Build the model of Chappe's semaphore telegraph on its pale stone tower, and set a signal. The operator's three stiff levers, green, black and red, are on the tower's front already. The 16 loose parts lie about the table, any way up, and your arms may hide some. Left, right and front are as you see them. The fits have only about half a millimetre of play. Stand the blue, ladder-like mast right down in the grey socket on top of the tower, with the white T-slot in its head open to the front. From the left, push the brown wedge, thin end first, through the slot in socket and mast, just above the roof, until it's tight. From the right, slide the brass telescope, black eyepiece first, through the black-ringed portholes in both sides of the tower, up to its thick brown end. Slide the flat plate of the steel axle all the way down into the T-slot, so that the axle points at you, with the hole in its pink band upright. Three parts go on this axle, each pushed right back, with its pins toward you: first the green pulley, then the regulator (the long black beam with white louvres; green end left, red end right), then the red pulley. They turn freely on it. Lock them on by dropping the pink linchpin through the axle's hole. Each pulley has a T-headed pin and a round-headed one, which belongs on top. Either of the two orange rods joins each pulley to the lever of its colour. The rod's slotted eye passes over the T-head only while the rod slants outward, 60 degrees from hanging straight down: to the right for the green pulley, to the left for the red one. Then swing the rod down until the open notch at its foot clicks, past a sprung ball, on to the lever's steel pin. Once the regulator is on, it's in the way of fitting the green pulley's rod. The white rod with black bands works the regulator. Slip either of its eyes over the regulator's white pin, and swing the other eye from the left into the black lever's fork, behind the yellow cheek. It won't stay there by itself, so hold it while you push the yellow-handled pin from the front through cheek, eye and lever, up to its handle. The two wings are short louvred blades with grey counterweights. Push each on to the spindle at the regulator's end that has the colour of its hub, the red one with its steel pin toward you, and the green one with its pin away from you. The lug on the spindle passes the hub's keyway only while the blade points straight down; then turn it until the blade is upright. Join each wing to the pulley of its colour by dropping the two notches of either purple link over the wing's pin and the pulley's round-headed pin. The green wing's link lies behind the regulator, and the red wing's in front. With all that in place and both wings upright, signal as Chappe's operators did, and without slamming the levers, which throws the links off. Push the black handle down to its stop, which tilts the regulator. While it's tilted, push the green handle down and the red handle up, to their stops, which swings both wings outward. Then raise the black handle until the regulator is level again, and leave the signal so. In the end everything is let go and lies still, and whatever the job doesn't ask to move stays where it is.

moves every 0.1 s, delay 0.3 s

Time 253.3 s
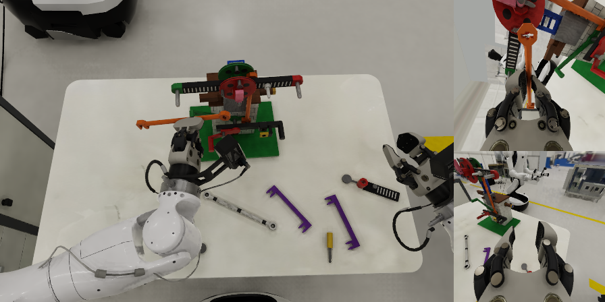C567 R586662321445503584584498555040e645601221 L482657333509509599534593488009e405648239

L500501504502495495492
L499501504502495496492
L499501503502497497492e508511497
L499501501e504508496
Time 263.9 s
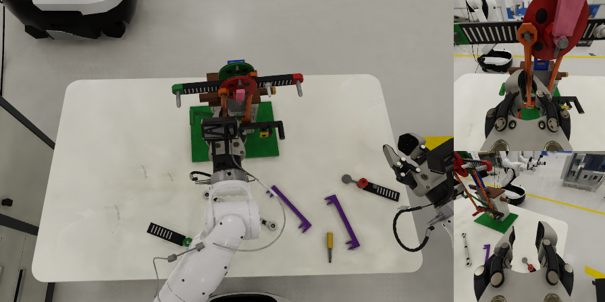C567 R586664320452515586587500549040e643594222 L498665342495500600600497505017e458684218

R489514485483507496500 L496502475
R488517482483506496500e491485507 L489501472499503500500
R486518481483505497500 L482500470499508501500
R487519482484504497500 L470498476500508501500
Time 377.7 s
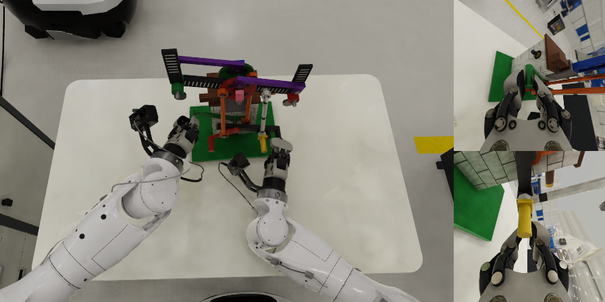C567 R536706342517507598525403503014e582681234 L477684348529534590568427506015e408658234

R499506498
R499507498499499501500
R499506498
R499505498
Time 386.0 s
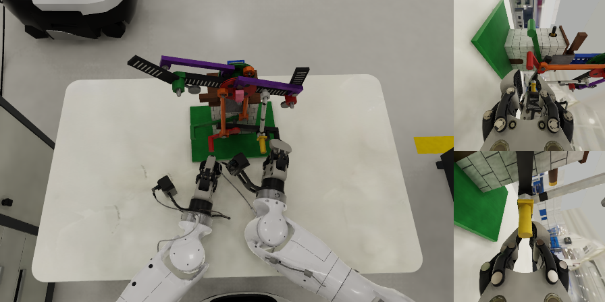C567 R535707341517509598529404503014e581681233 L489706330518499598497400500027e429681212

R499505498 L498500502
R499505498
R499505498
R499505498
R499505498
R499505498
R499505498
R499505498
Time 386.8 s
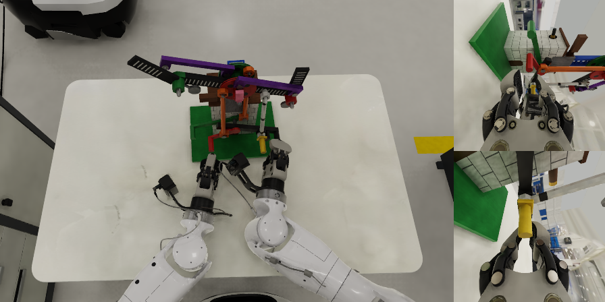C567 R535707341517509598529404503014e581681233 L489706331517499599497400500027e431681213

R499505498
R499505498
R499505498 L500500508
R499505498 L499500516
R499505498 L499499519
R499505498 L499499518
R499505498 L500499510500501500494
R499505498 L499499504500501500494
R499505498 L500500500500500500488
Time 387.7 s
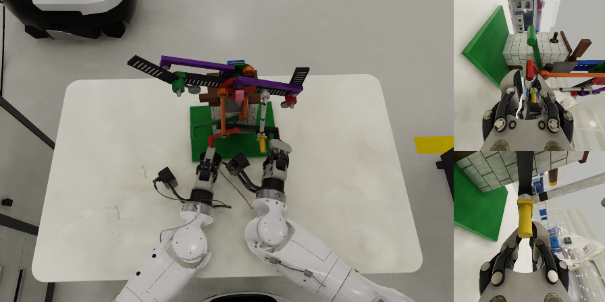C567 R535707341517509598529404503014e581681233 L488706336517499599497400500027e432681216

R499505498 L500500500500500500488
R499505498 L500500500500500500490
R499505498 L500500500500500500492
R499505498 L500500500500500500495
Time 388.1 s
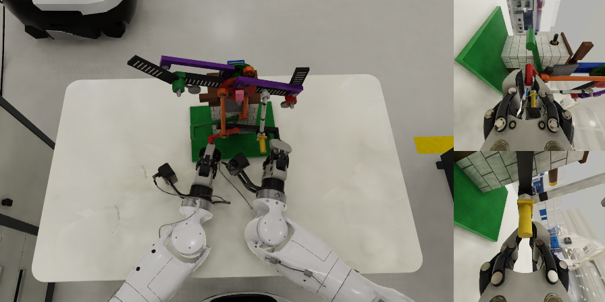C567 R535707341517509598529404503014e581681233 L488706338517499599497400500017e433681217

R499505498 L500500500500500500495
R499505498 L499499499500500503504
R499505498 L499497499500500506500
R499505498 L498494500500500509500
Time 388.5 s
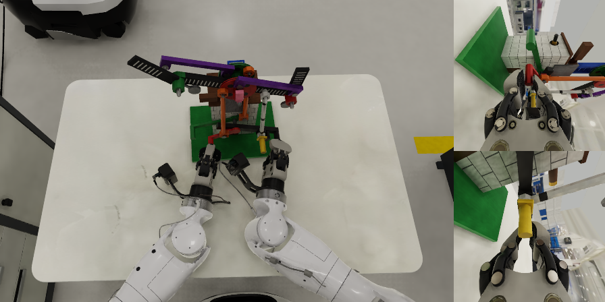C567 R535707341517509598529404503014e581681233 L488706338517499599497400500015e432681218

R499505498 L497493499500500511500
R499505498 L497492499500500512500
R499505498 L498492500500500511500
R499505498 L498492500500500511500
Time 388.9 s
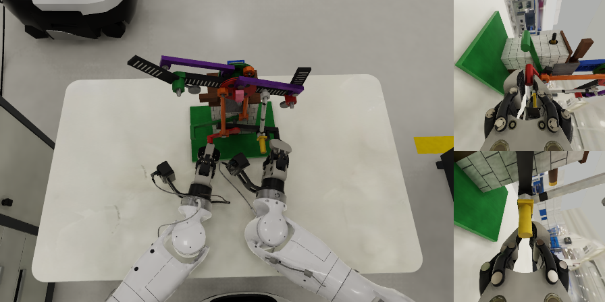C567 R535707341517509598529404503014e581681233 L487704338517502598507400500015e431680218

R499505498 L498491499499500512500
R499505498 L499491500500500512500
R499505498 L499491500500500511500e497498500
R499505498 L499491500500500511500e497499500
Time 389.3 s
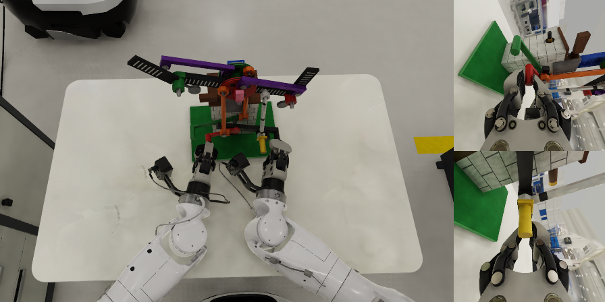C567 R535707341517509598529404503014e581681233 L486701338517506598524403502015e427679219

R499505498 L500491500500500511500
R499505498 L500491500500500511500
R499505498 L500490500500500511500
R499505498 L501490500500500510500
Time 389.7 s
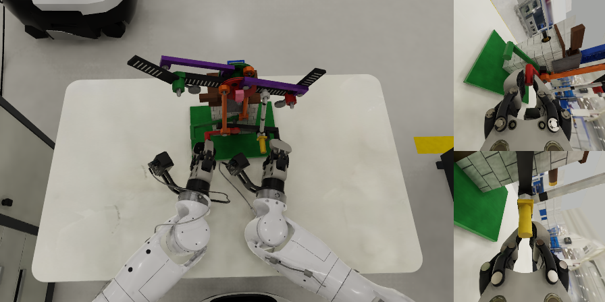C567 R535707341517509598529404503014e581681233 L486698338515510598540408503015e425678220

R499505498 L501491500500501510500
R499505498 L501492500500501508500
R499505498 L501493500501500506500
R499505498 L501494500501500505500
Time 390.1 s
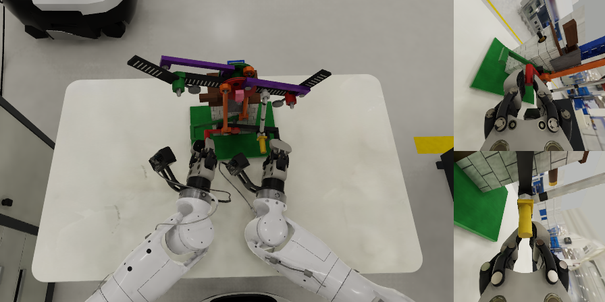C567 R535707341517509598529404503014e581681233 L486695338513514598554416505015e424676222

R499505498 L501494500501500504500
R499505498 L502494500
R499505498 L502493500
R499505498 L502492501502500500500
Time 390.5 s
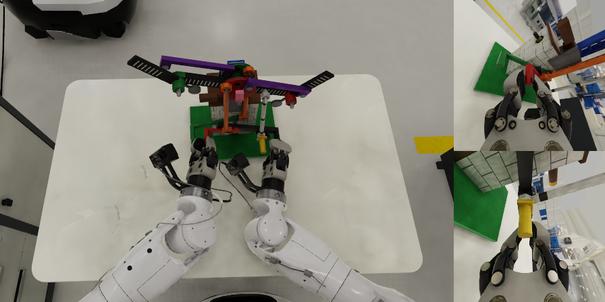C567 R535707341517509598529404503014e581681233 L486694338513515598561421505015e423675223

R499505498 L502491501
R499505498 L502492501
R499505498 L502492501
R499505498 L502493501
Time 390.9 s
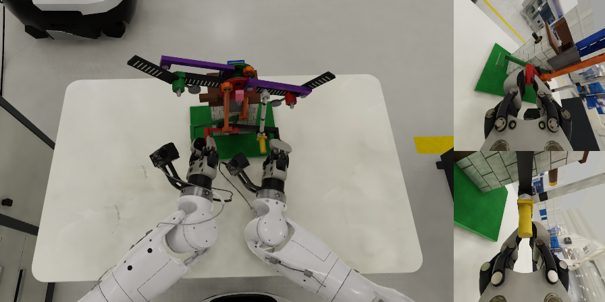C567 R535707341517509598529404503014e581681233 L486693338512516598562422505015e423675224

R499505498 L502493501
R499505498 L502493501
R499505498 L502493501
R499505498 L502494501
R499505498 L502494501
R499505498 L502494501
R499505498 L502495501
R499505498 L502495501
R499505498 L501495501
R499505498 L501495501
R499505498 L501495501
R499505498 L501496501
R499505498 L501496501
R499505498 L501496501
R499505498 L501496501
R499505498 L501496501
R499505498 L501496501
R500499499499500496500 L500499500
R501493500500500493500 L500503499499500501500
R502489500501499491500 L500502500499500501514
R503487500501499490500 L500502500499500500513
R502486500501500490500 L499503494499500500509
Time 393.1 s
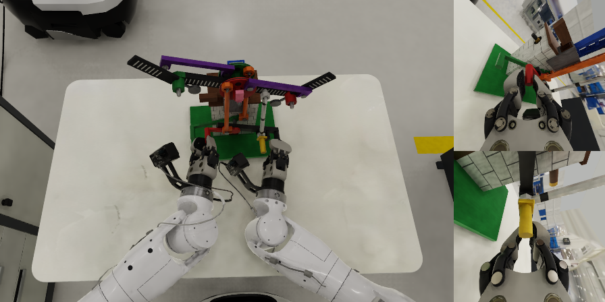C567 R536707341517509598526404504014e581681233 L486692338512515598562422505015e423675224

R502486500502500490500 L498506487
R501488500502500491500 L498507478498500500512
R500490500501500492500 L500510471498501500511
R500492500501500494500 L495510466497501501507
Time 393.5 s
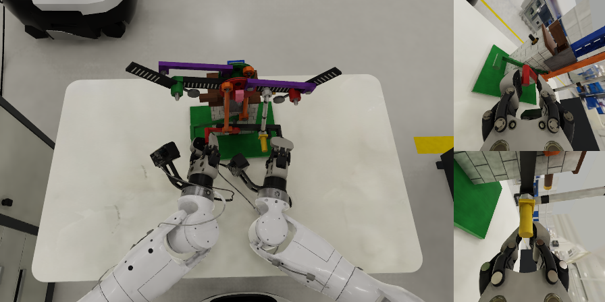C567 R537703342517506598512401504014e583681235 L487691338512514598562422504029e423675223

R499492500501500495500 L487514462495500502500
R499494500501500497500 L485515468495499502500
R499495501 L482512470495499502500
R499494501501500498500 L476508470495500502500
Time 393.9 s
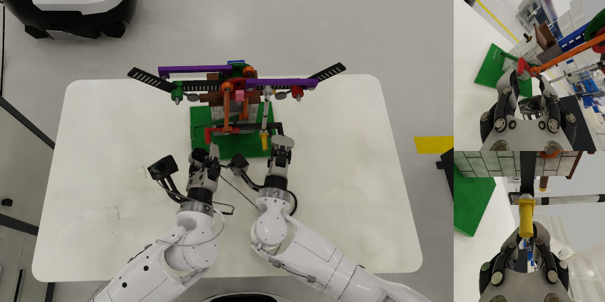C567 R537699342518503598501400502014e585680236 L487686328513511599561421501040e419674218

R499493501 L476508470495500502500
R499494501 L484512481495499502500e489494480
R499494501 L487514484494500502500e491495482
R499494501 L485513484495500502500
